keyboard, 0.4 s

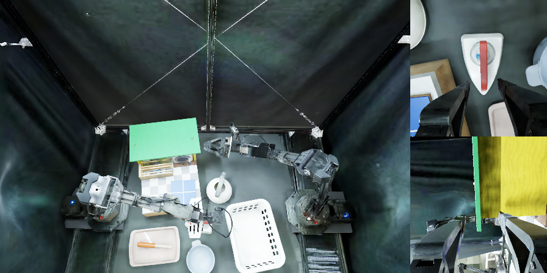R 9 1039 465, -99 2 14, 2 100 -1, 41. L -26 1145 158, 19 98 0, -1 0 -100, 35. Camera 1244, 0 90 44, 100 0 0

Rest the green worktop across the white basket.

R> x1 L> s1
